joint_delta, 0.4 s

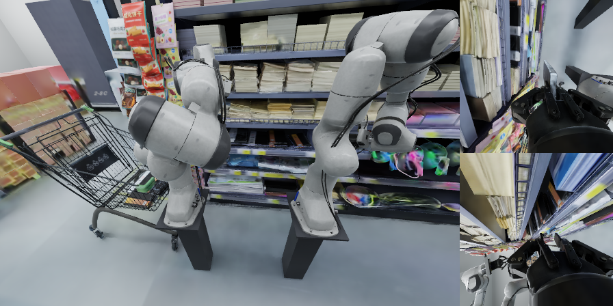R joints -97 0 36 -156 64 100 111, 322 -434 165, 62 70 -35, -23 -26 -94, 35. L joints 27 -69 -40 -154 -39 100 -81, 294 174 319, 14 -2 -99, -99 -1 -14, 14. Camera -526 -7 689, 80 11 -58, 10 -99 -6

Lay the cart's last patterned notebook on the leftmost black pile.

R500500500500500500500501 L455410387495417523333486
